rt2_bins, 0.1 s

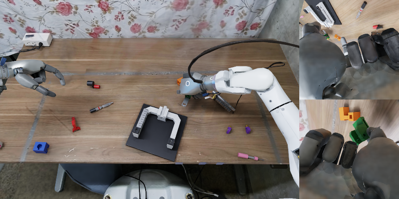R 569 -177 91, 47 -21 -86, -47 -88 -5, 23, tips -50 -137 238, -49 -170 238, -18 -133 139, 0 -134 138, 15 -145 126. L 477 321 254, -37 -58 -73, 92 -14 -35, 56, tips -68 131 222, -70 199 222, -27 150 121, -12 153 121, 8 162 108. Camera 32 1 866, 55 -1 -84, -1 -100 0

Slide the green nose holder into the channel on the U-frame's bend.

0 129 133 128 129 128 130 255 128 128 128 128 128 128 128 128 128 128 128 128 128 128 128 128 128 128 128 128 128 97 128 128 128 128 128 128 128 128 128 128 128 128 128 128 128
